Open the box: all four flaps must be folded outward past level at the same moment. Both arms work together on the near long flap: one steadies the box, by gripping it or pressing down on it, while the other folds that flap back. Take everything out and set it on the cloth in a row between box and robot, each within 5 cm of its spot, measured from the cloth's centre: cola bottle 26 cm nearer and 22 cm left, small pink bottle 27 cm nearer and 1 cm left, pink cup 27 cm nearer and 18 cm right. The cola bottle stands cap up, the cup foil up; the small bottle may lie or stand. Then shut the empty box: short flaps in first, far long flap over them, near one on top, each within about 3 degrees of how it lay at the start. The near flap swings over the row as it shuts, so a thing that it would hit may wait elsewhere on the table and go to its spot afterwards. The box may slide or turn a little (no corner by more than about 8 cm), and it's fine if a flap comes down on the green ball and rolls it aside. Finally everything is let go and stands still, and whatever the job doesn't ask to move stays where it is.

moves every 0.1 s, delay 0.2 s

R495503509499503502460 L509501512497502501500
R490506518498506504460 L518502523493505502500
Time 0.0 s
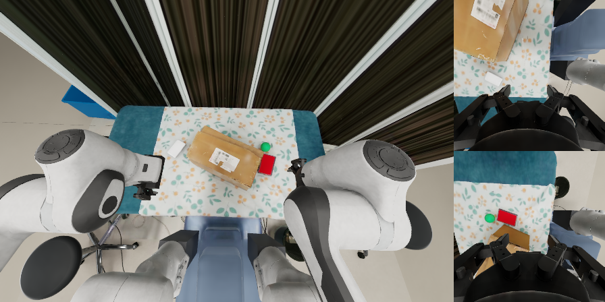C569 R559635270500600504497504400085e555554151 L435638273502600499497500400085e429553158

R487509525498507504460 L524503532490506503500
R491505517499504502460 L515501522494503501500
R490503514499504503460 L512498519495503501500
R489504517498506504460 L515499519494504502500
R487509524498506505460 L523502530491506503500
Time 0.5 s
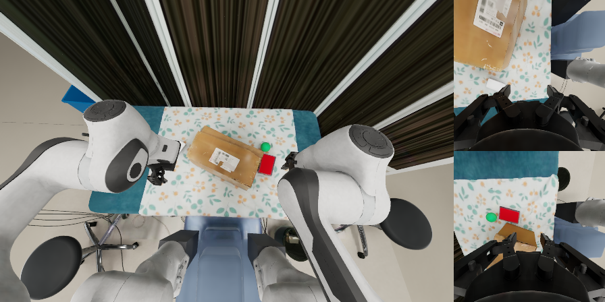C569 R554638278495600502487501401044e555550161 L443639283498599489489489401085e431547177

R491507518499504503466 L515503523493504502500
R491504514499505503475 L512499520494503502500
R489503517498506504485 L514498521494504502500
R486508524498506504494 L522502530492505503500
R491507518498505503500 L515504522493503502500
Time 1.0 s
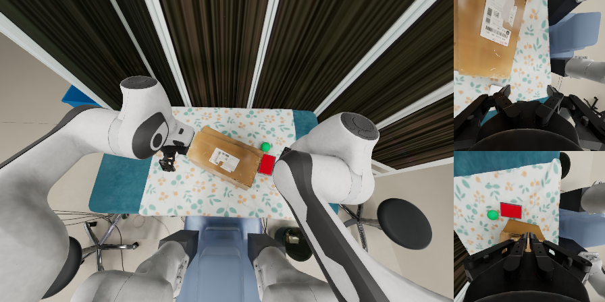C569 R549641287487599500477497403001e556547171 L453640295493597477481476405085e433547196

R491505515499505503500 L512500520494503502500
R489503517499506504500 L515497521493505502500
R487508523498506504499 L522501530492506503500
R491507517498504503499 L516504523494504502500
R492505515499504503499 L512500520494503502500
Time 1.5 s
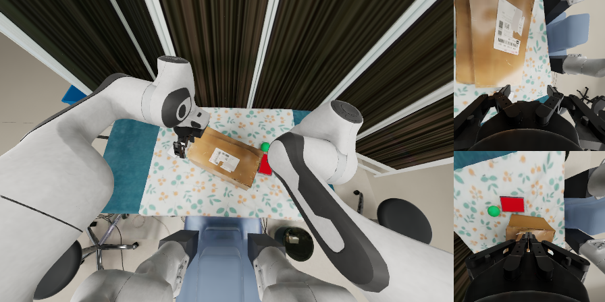C569 R543645298481598498467492406001e556546183 L462642308487593466474463411085e438551217

R491504516499506504499 L514497521493504502500
R488509522498507504499 L522501531491506503500
R492508517498505503499 L516504523494504502500
R494509513499503502499 L513500521494504502500
R496511512500503502499 L514496522494505502500
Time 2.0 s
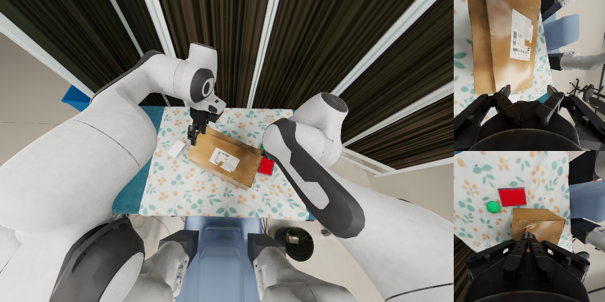C569 R539649306475597497459487410001e556547194 L471644320481588456469452418085e445564239

R496515515499503502499 L520501527492505503500
R496513514 L516506522494503502500
R499510509 L507506514496502501500
R501510506 L502507508
R501513504 L503512505499501501500
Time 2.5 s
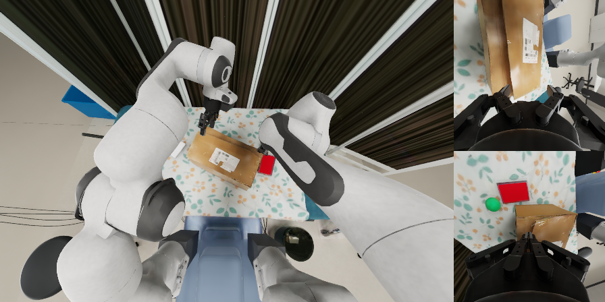C569 R538654312473596497456485412001e555548203 L478644330475583449465444425085e452581254

R501511505 L504513505
R501507504 L502508505499501500500
R501505503 L501506504
R501506503 L501506503
R502507504 L502507503499501501500
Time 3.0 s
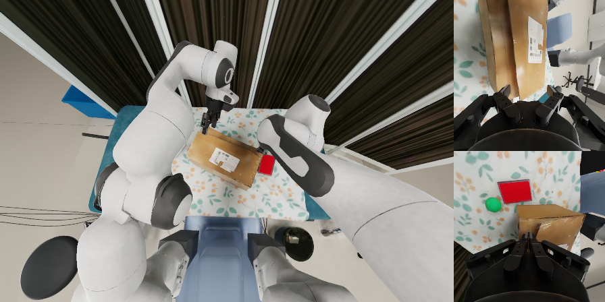C569 R538659313473596497456485412001e555549206 L479649332474582448464442427085e454588258

R502507504 L502507503
R501504503 L501505503
R500502501 L499502502
hold
hold
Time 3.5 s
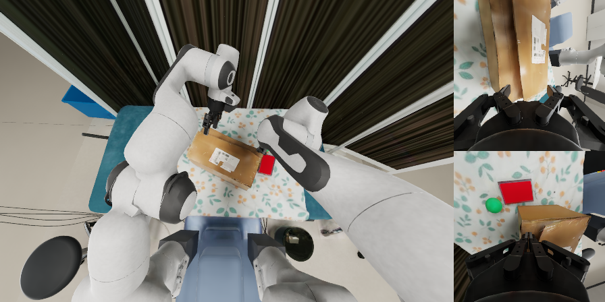C569 R539661314473596497456485412001e555549208 L480652333474581448464441428085e455591260

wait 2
R499503500
R499506500
R498507500
R498506500
R498506500
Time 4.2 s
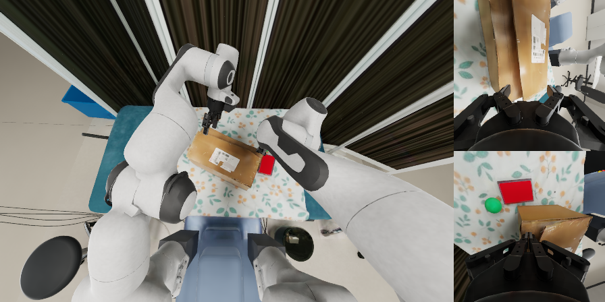C569 R538663314473596497456485412001e555549209 L480652333473581448463441428085e455592260

R499506500
R498506500
R498508500
R500500500
hold
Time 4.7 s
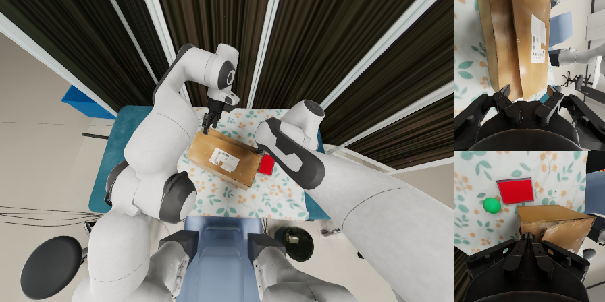C569 R538665314472596498456485412001e555550209 L480652333473581448464441428085e455590259

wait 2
R500503500 L498508495
R500505500 L495515490
R500505500 L493520485
R500505500 L493517485
R500505500 L494511484
R500505500 L494507483
R500505500 L494496483
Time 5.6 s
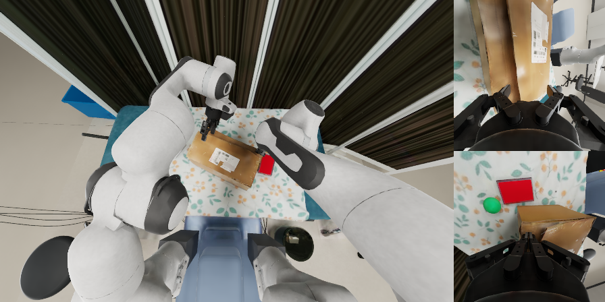C569 R538665314472596498456485412001e555550209 L476660327473581447463441428085e452581254

R500505500 L493488484
R500505500 L494477484
R500505500 L494471484
R500505500 L495471485
R500505500 L494474482
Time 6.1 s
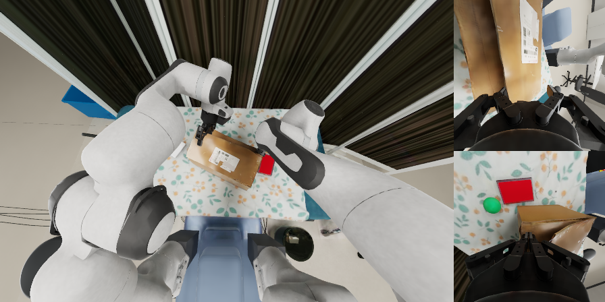C569 R538665314472596498456485412001e555550209 L473652319473581448464441428085e448571247

R500505500 L494477477
R500505500 L493476474
R500505500 L496484484
R500505500 L496490481
R500505500 L495491474
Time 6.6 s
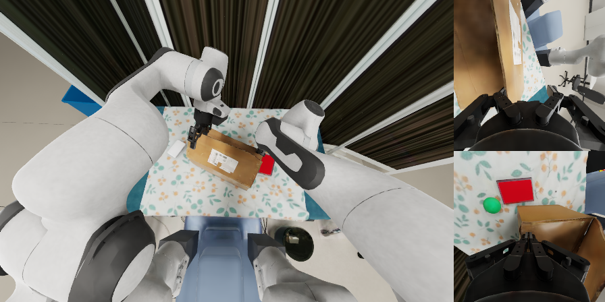C569 R538665314472596498456485412001e555550209 L469638310473581448463442428085e445561236

R500505500 L493485465
R500505500 L496488478
R500505500 L496497478
R500505500 L494502473
R500505500 L491497463
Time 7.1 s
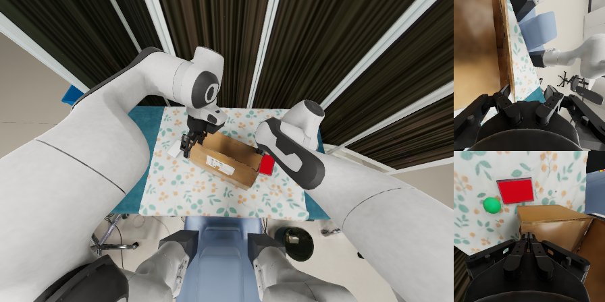C569 R538665314472596498456485412001e555550209 L467633298473581448463441428085e442555225

R500505500 L495495476
R500505500 L496505478503500498500
R500505500 L495513475506500497500
R500505500 L491513463508500496500
R500505500 L494505475506500497500
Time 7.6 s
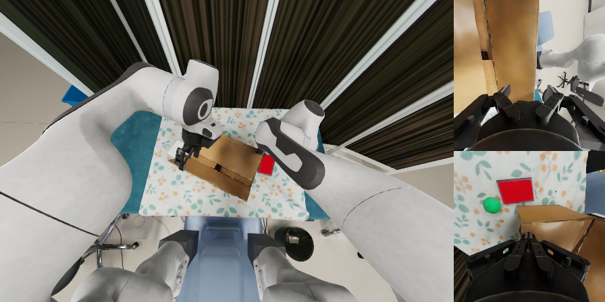C569 R538665314472596498456485412001e555550209 L463635284474583450462444426085e439549211

R500505500 L496512481506500497500
R500505500 L496521481508500495500
R500505500 L493525468511500494500
R500505500 L494513476508499496500
R500505500 L498517484507499497500
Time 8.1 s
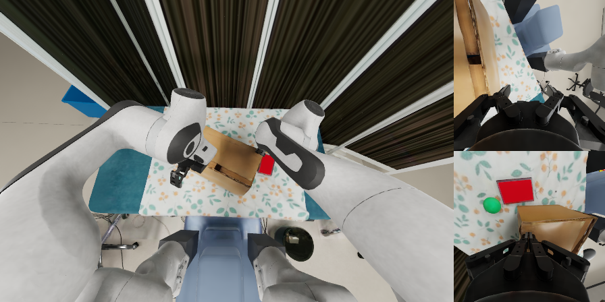C569 R538665314472596498456485412001e555550209 L460641271481591463458458419085e434547190

R500505500 L500525486508500496500
R500505500 L497533477511500494500
R500505500 L497519482507500496500
R500505500 L504519493509499495500
R500505500 L513527500513499493500
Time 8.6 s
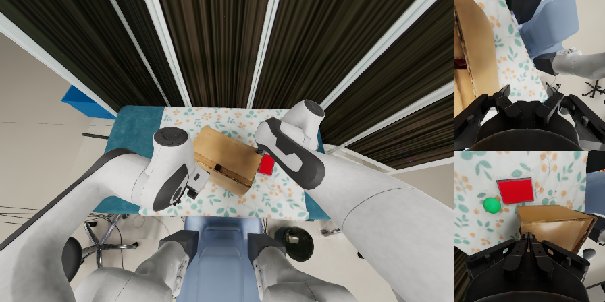C569 R538665314472596498456485412001e555550209 L458652261488596477456474414085e429548172

R500505500 L508525496510500495500
R500505500 L510509505508500497500
R500505500 L521492525508499496500
R500505500 L527495529510499495500
R500505500 L515503514505499497500
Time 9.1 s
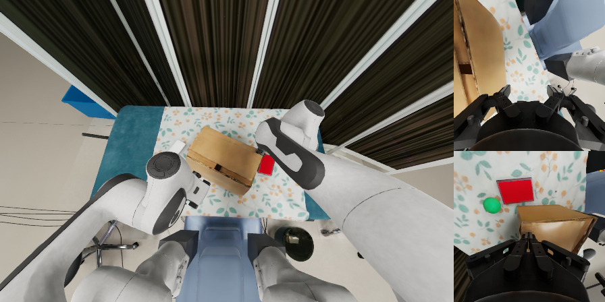C569 R538665314472596498456485412001e555550209 L464658265496600493454492412085e427550165

R500505500 L515500516506499497500
R500505500 L519497522508500496500
R500505500 L526497528510500495500
R500505500 L516501516505499497500
R500505500 L515499516506499497500
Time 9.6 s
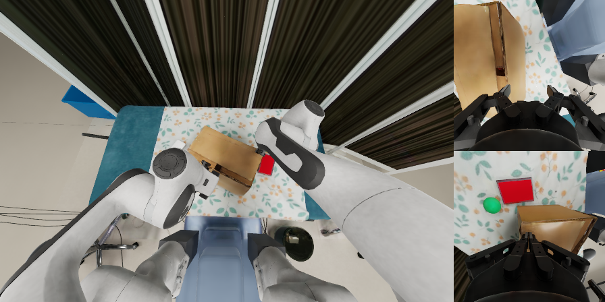C569 R538665314472596498456485412001e555550209 L476656278505599509454510412085e429548171

R500505500 L520496521508499496500
R500505500 L526497527510499495500
R500505500 L517501516506500497500
R500490500 L513502517508500496500
R501475499 L515503520511499494500
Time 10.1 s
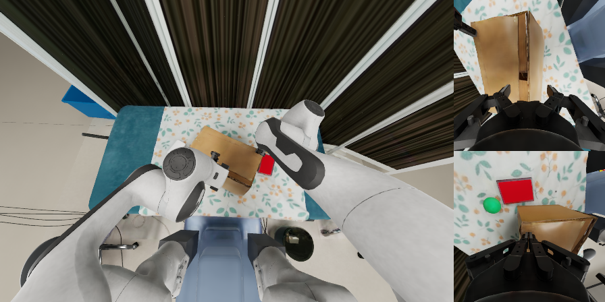C569 R538665314472596498456485412001e555549208 L486655289511597522455524414085e432547179

R501468499 L517506521511499494500
R510472489 L512511515509500495500
R518482482 L509509515511500495500
R521483479 L507511513511500494500
R521484478 L504509506506499497500
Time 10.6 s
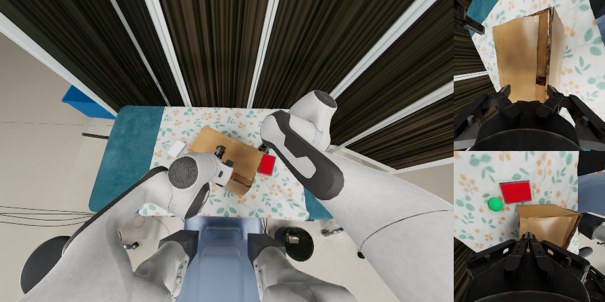C569 R542653311472596497456485412001e556548201 L492656299520589540459545421085e435546186

R522489476 L500503501
R526493474 L499497499
R517494483 L499499498
R515494483 L499501498
R518494479
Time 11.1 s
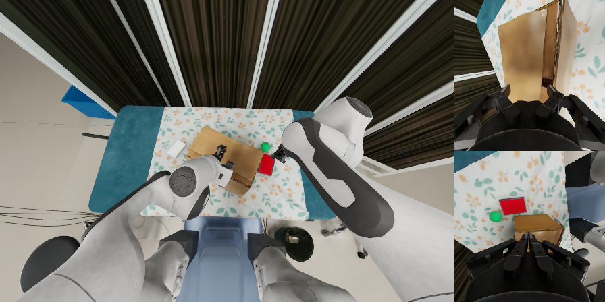C569 R553647300472596498456485412001e557546189 L494659301522587545460550423085e436546190

R526492472
R517493481
R515496483500503497499
R519498479500506495499
R526494471501507494499
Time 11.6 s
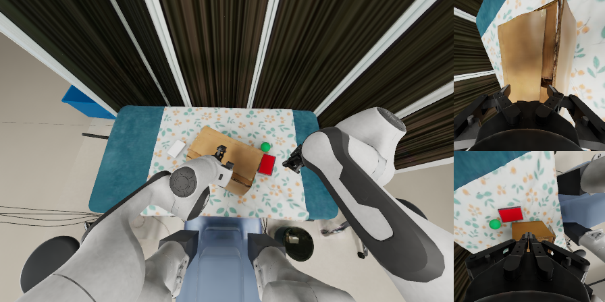C569 R562644291473596498454485412001e557546178 L493659301522587545461550423085e436546189

R516495480501505497499
R514498483499505496499
R519500479499507494499
R524497472500508493499
R515496479501506496499
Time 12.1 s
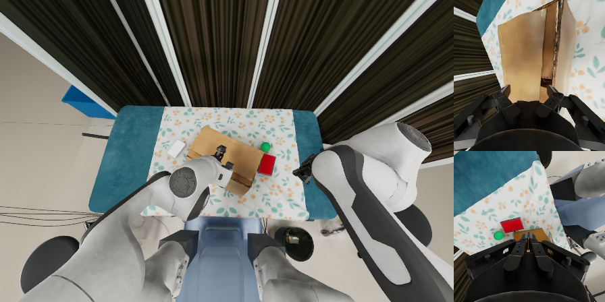C569 R573643280482598500443490418001e555548167 L493659301522587545461550423085e436546189

R511499485500504496499
R512500488499504496499
R513498486500504496499
R510498488501504498499
R507499491500503498499
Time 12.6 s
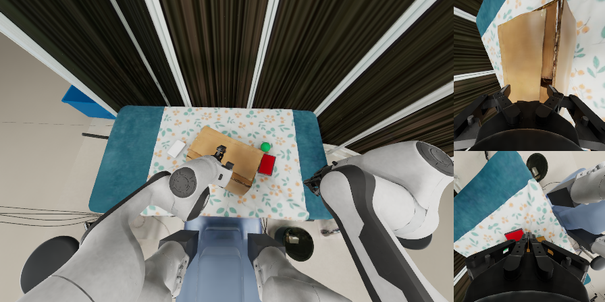C569 R580642271489599503435495424001e551551158 L493659300522587545461550423085e436546189

R506500493
R505499494500502498499
R505499493500502498499
R506499492500502498499
R505499493500502498499
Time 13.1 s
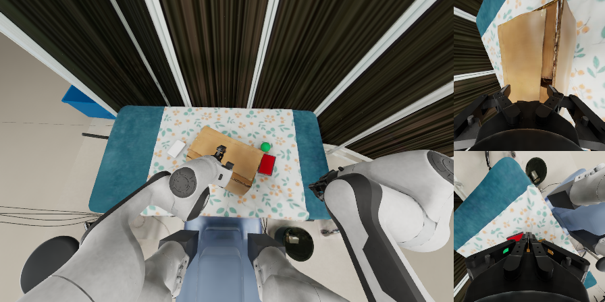C569 R583641267491600504433497426001e549552155 L493659301522587545461550423085e436546189

R504499495
R501499498
hold
hold
hold
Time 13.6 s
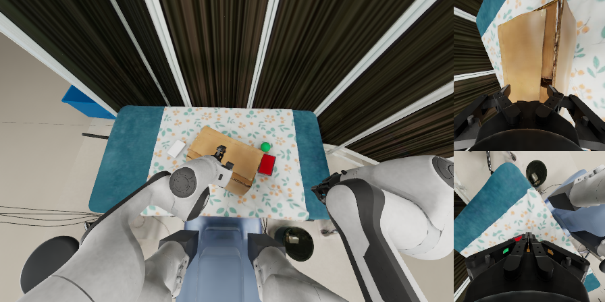C569 R584641266493600504431498427001e548553153 L493659300522587545461550423085e437546192

L504511507494500503500
L508523514487500506500
L510526518488500506500
L508522515492501504500
L503513504498500501500
L503504504
L503496505505500497500
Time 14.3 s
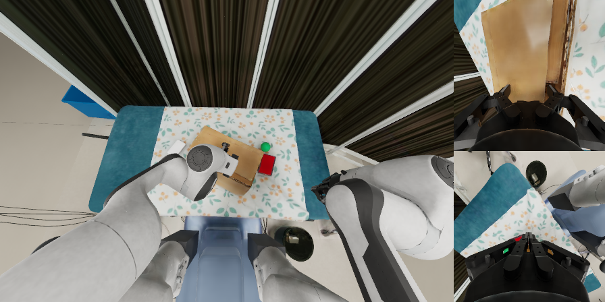C569 R584641266493600504431498427001e548553153 L496669306515594531457534416085e440547203

L503493505507500496500
L502482504509500495500
L502471505509500495500
L506457510506501497500
L508453514
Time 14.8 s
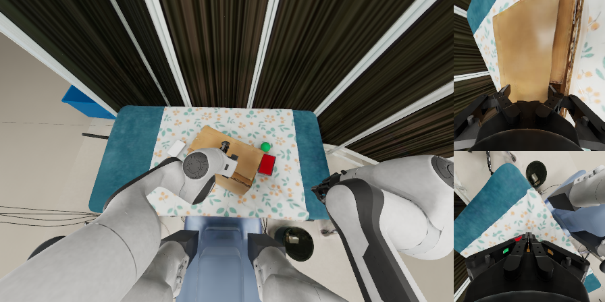C569 R584641266493600504431498427001e548553153 L497664308521589541460546421085e440547202

L512451523
L514453528
L518462535
L520468540499499500500
L518481540496495499500
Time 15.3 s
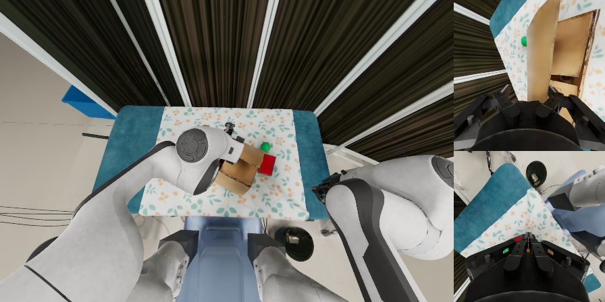C569 R584641266493600504431498427001e548553153 L503636320523586545460550423085e439547197

L515490535493492498500
L513494532492492498500
L510495522495495499500
L510499522495495499500
L511503527494493498500
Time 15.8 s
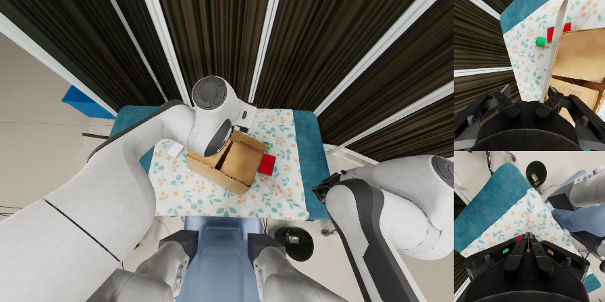C569 R584641266493600504431498427001e548553153 L511630338520590539471544415085e442550213

L514504536493492498500
L511503526495495499500
L509507517493492499500
L508512516490487498500
L505516508488487497500
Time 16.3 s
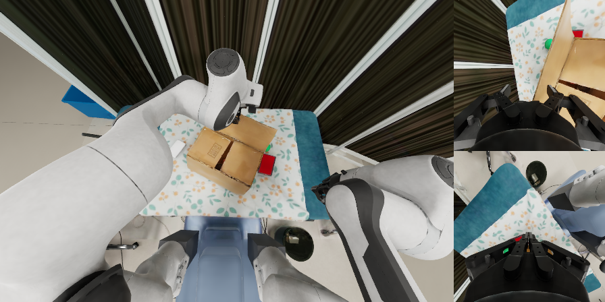C569 R584641266493600504431498427001e548553153 L515631349519593533486535408085e445556227

L500516493489487496500
L494511476489486496500
L493510475489486497500
L494514477488487497500
L495515479488487496500
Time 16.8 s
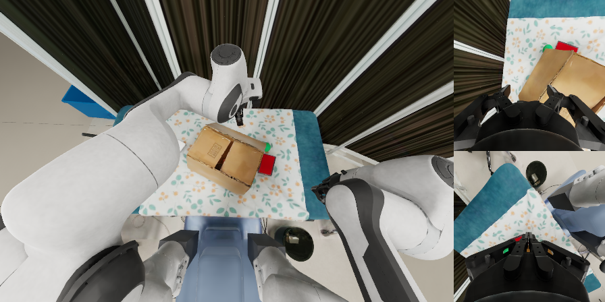C569 R584641266493600504431498427001e548553153 L515639345518597517514515402085e446558231

L494513477489486496500
L493512477489486496500
L494513476489487496500
L494513478488487496500
L494513478489486496500
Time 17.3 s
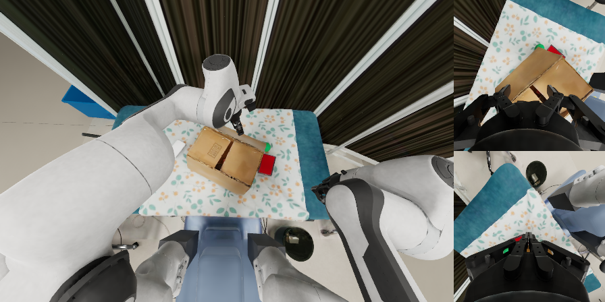C569 R584641266493600504431498427001e548553153 L511646333522597502540493409085e445556228

L495512477489486496500
L495513477489487496500
L495513477489487496500
L494512478489486496500
L494512477489486496500
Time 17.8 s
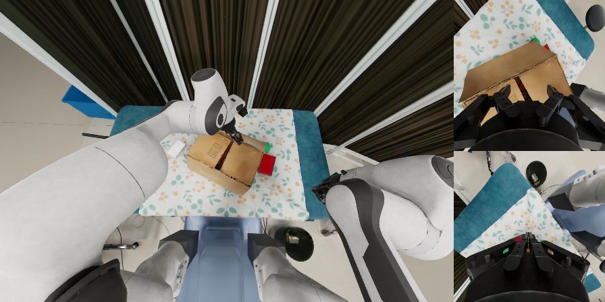C569 R584641265493600504431498427001e548553153 L508653322530595489561472426085e443555225

L497506487493493497500
L498506489494494497500
L499505488493491497500
L496509485493492498500
L498504492497496499500
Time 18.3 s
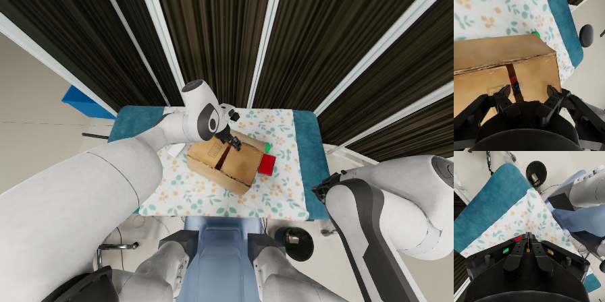C569 R584641265493600504431498427001e548553153 L506657313538591481572458445085e441553223

L500502495498497498500
L500503494497495498500
L498505492496495498500
L499504494497496498500
L500502495497497498500
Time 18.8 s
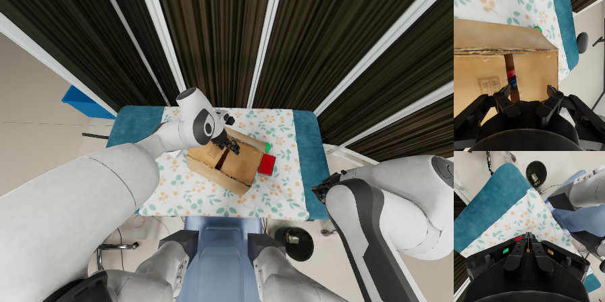C569 R584641265493600504431498427001e548553153 L505660309541588478576453454085e441553221

L499503494497497499500
L499503494497497499500
L500501496
hold
hold
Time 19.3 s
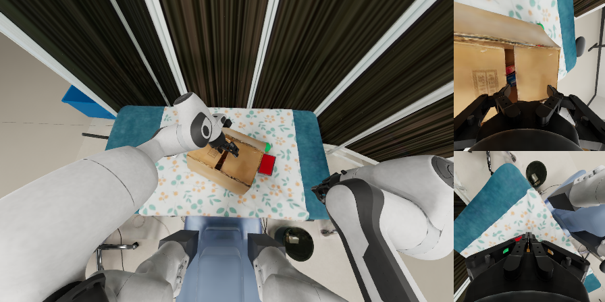C569 R584641265493600504431498427001e548553153 L504661307544587477577450461085e440552221

hold
hold
hold
hold
L506508499
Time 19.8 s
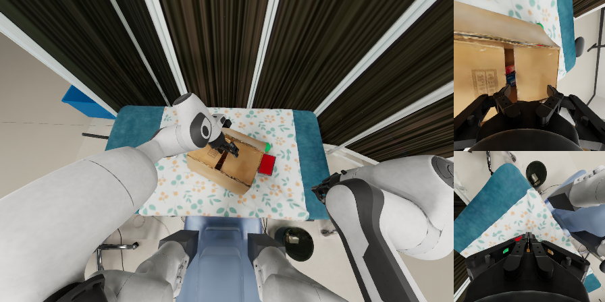C569 R584641265493600504431498427001e548553153 L504661307544587477577450461085e441552221

L512515497
L514521497
L511520497
L508515496
L509513496
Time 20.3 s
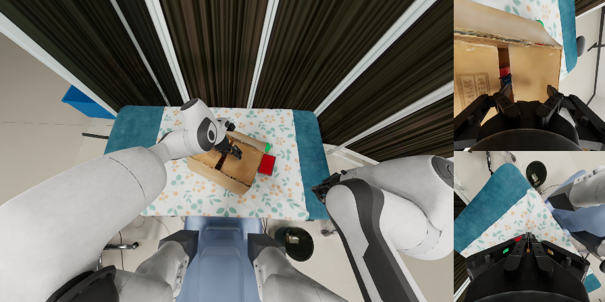C569 R584641265493600504431498427001e548553153 L509668305544586476577450461085e442554223

L508498497
L507484497
L506470497
L506467496
L509461494
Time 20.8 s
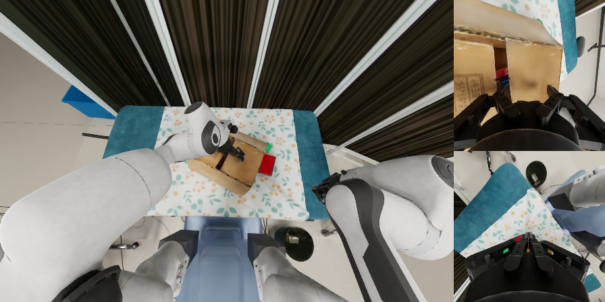C569 R584641265493600504431498427001e548553153 L512664304545587477577450460085e442553222

L514455492
L521451488
L525454486
L532462483
L537465481
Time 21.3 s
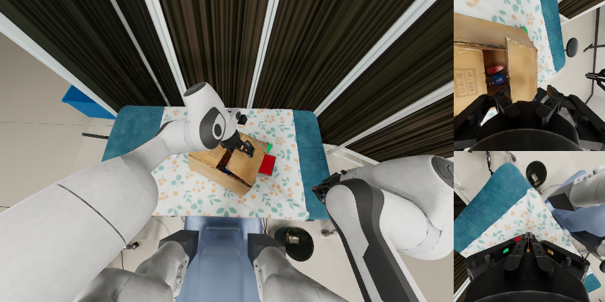C569 R584641265493600504431498427001e548553153 L521641299545586477577449460085e442550212

L534479482502499505500
L529490484505499509500
L528496486506500511500
L519496491504500507500
L519500493503499507500
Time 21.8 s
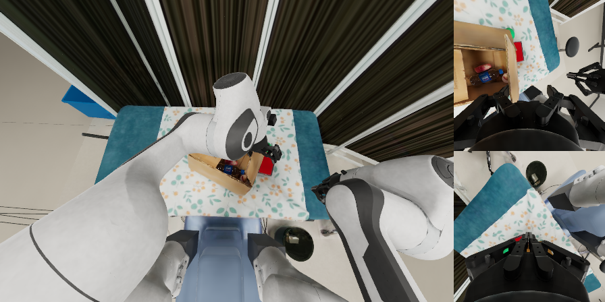C569 R584641265493600504431498427001e548553153 L538630289536591481581460458085e444549208

L522505491504499509500
L535504484505500510500
L525500490504500506500
L512508498505499510500
L511516497507499515500
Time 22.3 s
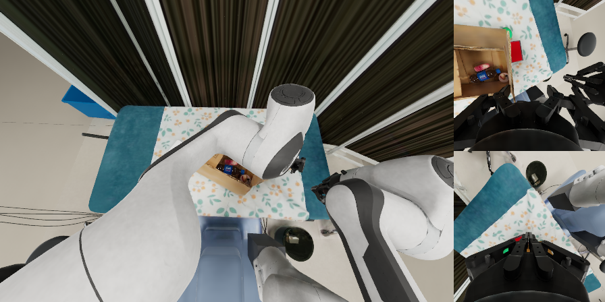C569 R584641265493600504431498427001e548553153 L552630283523596488586474456085e449551210

L503515500507500513500
L482511511505500509500
L459507524504499507500
L476505513503500505500
L484506506503500505500
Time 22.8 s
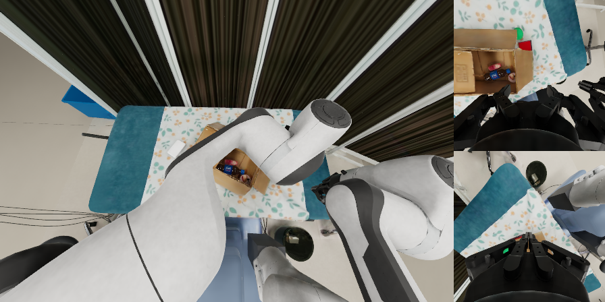C569 R584641266493600504431498427001e548553153 L544637288503600497589496455085e452552214

L476508512504500507500
L466510518505500508500
L479506511503500505500
L481505509503500505500
L474507513504500507500
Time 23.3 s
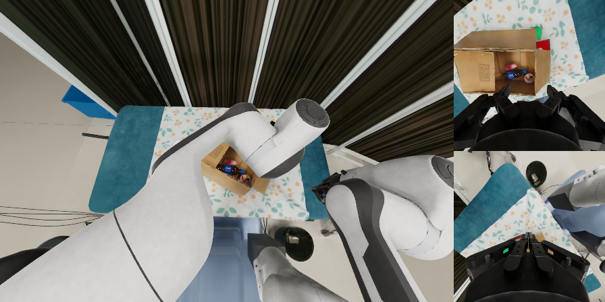C569 R584641266493600504431498427001e548553153 L533641293492600503589508455085e450551213

L466510517505500508500
L479506510503500505500
L481505510503500504500
L475506513504500506500
L467510517505500508500
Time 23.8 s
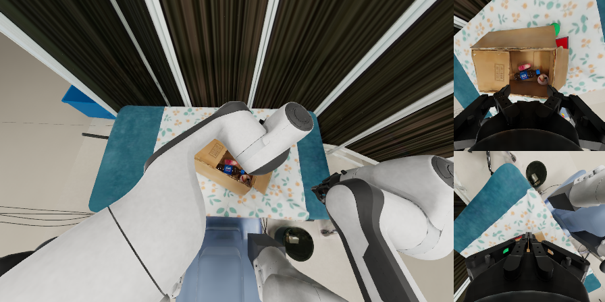C569 R584641266493600504431498427001e548553153 L521644299481598508587520455085e449551213

L480507511504500505500
L482508509504500505500
L476510512504500507500
L470513515504500508500
L481510512503500505500
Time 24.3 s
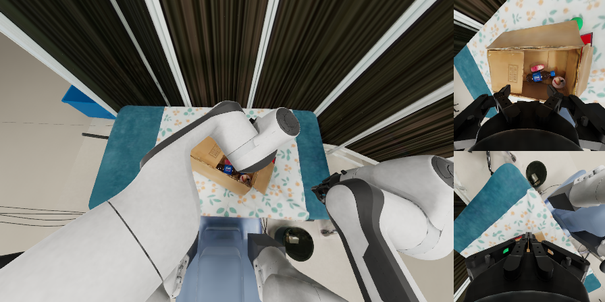C569 R584641266493600504431498427001e548553153 L507649306469594515584534457085e448551214

L488510509504500504500
L490512507504501505500
L489513506503501504500
L492511506502500503500
L493506505502500503500
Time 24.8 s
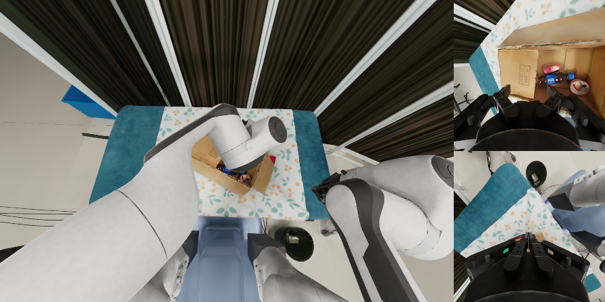C569 R584641266493600504431498427001e548553153 L498655310460590520580544459085e448552216

L496506504
L496506503501500502500
L496505503
L496505503502500502500
L496506503
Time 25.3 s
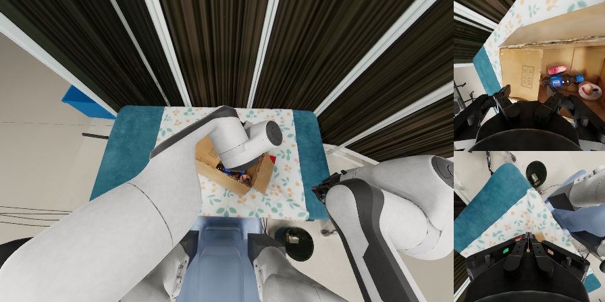C569 R584641266493600504431498427001e548553153 L495658312457588521578548460085e449553217

L498505502
L500502502
hold
hold
hold
